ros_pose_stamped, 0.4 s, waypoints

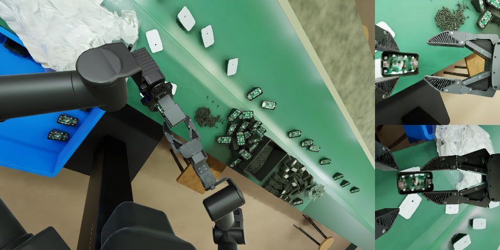R 279 23 100, 34 65 -68, 89 -46 1, 63. L 294 94 100, -25 -57 -78, -93 38 2, 42. Camera 350 312 714, -9 -50 -86, 60 -72 35
right_pose: {position: {x: 0.2793, y: 0.0226, z: 0.0996}, orientation: {x: -0.783, y: -0.477, z: -0.343, w: 0.203}}
right_gripper: {position: 0.0626}
left_pose: {position: {x: 0.2935, y: 0.0944, z: 0.1003}, orientation: {x: 0.529, y: -0.782, z: 0.177, w: 0.278}}
left_gripper: {position: 0.0416}

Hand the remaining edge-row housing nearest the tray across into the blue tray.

right_pose: {position: {x: 0.2736, y: 0.0111, z: 0.1063}, orientation: {x: -0.795, y: -0.456, z: -0.348, w: 0.198}}
right_gripper: {position: 0.0629}
left_pose: {position: {x: 0.2431, y: 0.1283, z: 0.0924}, orientation: {x: 0.564, y: -0.756, z: 0.193, w: 0.271}}
left_gripper: {position: 0.0000}
